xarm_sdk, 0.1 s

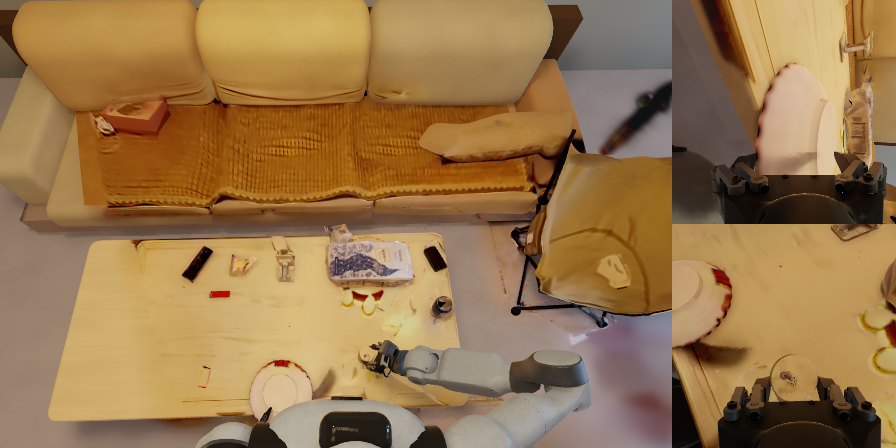R 283 -90 149, 24 44 -86, 89 -46 1, 50. L 98 243 28, 83 -39 -41, 36 -18 91, 88. Camera 66 31 1598, 44 -1 -90, 1 -100 1
right.set_servo_cartesian([283.2, -89.6, 149.5, 179.7, -30.1, 62.6])
right.set_gripper_position(473)
left.set_servo_cartesian([97.8, 242.6, 27.6, 114.0, -0.3, 64.5])
left.set_gripper_position(831)

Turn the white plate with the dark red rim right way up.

right.set_servo_cartesian([283.0, -89.7, 149.4, 179.6, -30.2, 62.5])
right.set_gripper_position(376)
left.set_servo_cartesian([101.5, 240.8, 39.9, 113.3, -0.2, 64.4])
left.set_gripper_position(833)
